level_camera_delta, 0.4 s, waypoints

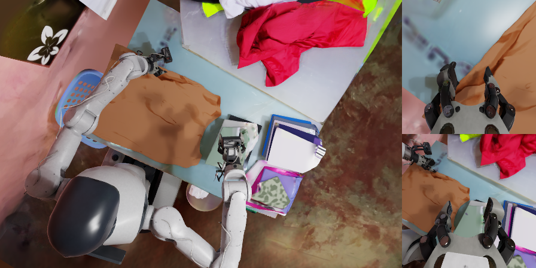R 140 1087 -127, -3 61 79, 100 1 3, 77. L -173 1378 198, 45 88 15, 32 0 -95, 60. Camera 1419, 2 99 -11, 100 -2 0

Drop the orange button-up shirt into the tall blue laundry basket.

R514495496501503500501 L500499501500500500500
